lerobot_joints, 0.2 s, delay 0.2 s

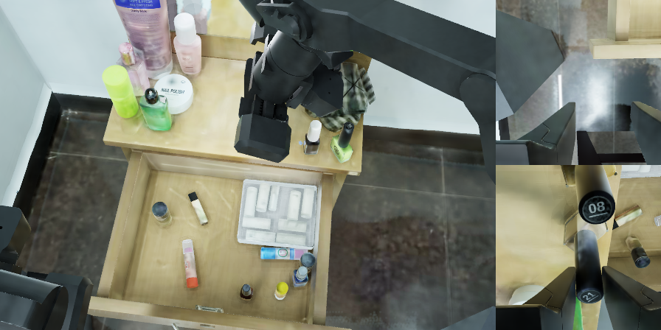R joints -14 122 100 -53 -13 138, 289 -11 79, 0 33 -94, -100 -2 -1, 13. L joints -30 72 51 -71 -8 -97, 2 201 100, 14 1 -99, 1 -100 -1, 32. Camera -75 -60 684, 43 6 -90, 14 -99 0
{"right_j1.pos": -14.4, "right_j2.pos": 121.6, "right_j3.pos": 99.7, "right_j4.pos": -53.4, "right_j5.pos": -13.0, "right_j6.pos": 137.9, "right_grip.pos": 15, "left_j1.pos": -30.2, "left_j2.pos": 71.5, "left_j3.pos": 51.0, "left_j4.pos": -71.2, "left_j5.pos": -7.7, "left_j6.pos": -96.8, "left_grip.pos": 38}

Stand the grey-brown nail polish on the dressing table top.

{"right_j1.pos": -14.4, "right_j2.pos": 121.9, "right_j3.pos": 99.1, "right_j4.pos": -52.7, "right_j5.pos": -13.0, "right_j6.pos": 137.7, "right_grip.pos": 8, "left_j1.pos": -30.2, "left_j2.pos": 71.5, "left_j3.pos": 51.0, "left_j4.pos": -71.2, "left_j5.pos": -7.7, "left_j6.pos": -96.8, "left_grip.pos": 39}
